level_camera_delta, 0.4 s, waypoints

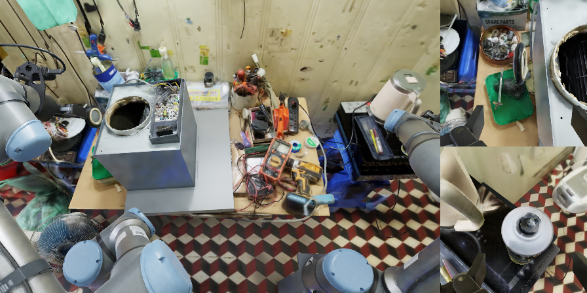R 858 818 620, 41 82 39, 70 -1 -72, 87. L -460 577 492, 0 87 49, 100 0 0, 87. Camera 999, -1 84 55, 100 1 0

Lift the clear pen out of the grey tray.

R448503478491481504500
